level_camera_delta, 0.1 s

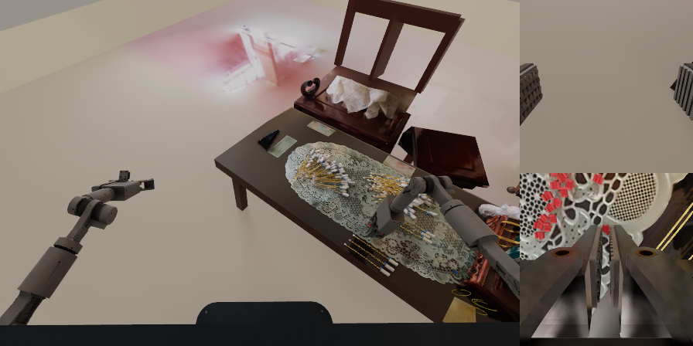R 411 884 392, -3 100 2, -19 1 -98, 4. L -452 735 534, -3 69 72, 100 2 2, 81. Base. Camera 912, -1 79 61, 100 1 0

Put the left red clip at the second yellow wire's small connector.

R463501494499524500498 L500500500 B500500500
